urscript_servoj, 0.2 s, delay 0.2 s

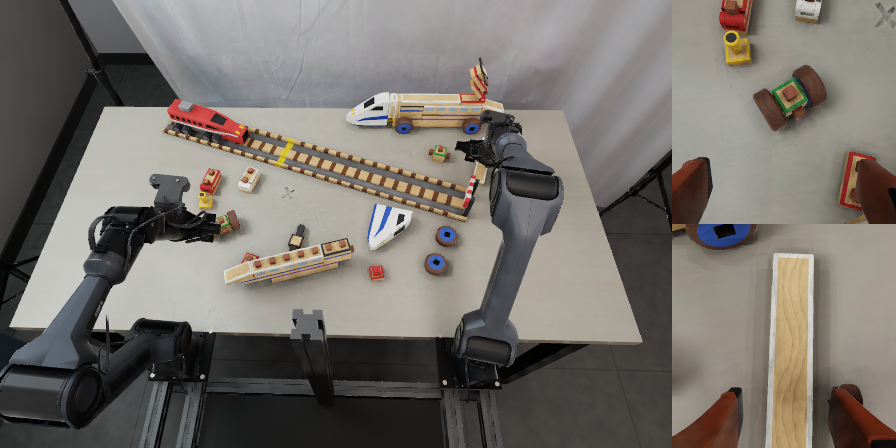R joints -17 126 -87 -6 31 12, 507 -402 52, 44 -15 -89, -30 -95 1, 51. L joints -5 56 -36 -3 46 5, 230 276 165, 50 -5 -86, -11 -99 0, 82. Camera -192 -49 903, 50 3 -86, 3 -100 -2
servoj([-0.3008, 2.2076, -1.5219, -0.0991, 0.5381, 0.2017]) # right
rq_move(126) # right
servoj([-0.0947, 0.9780, -0.6292, -0.0570, 0.7979, 0.0804]) # left
rq_move(45) # left

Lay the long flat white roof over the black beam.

servoj([-0.3045, 2.2143, -1.5321, -0.1099, 0.5058, 0.2096]) # right
rq_move(125) # right
rq_move(41) # left
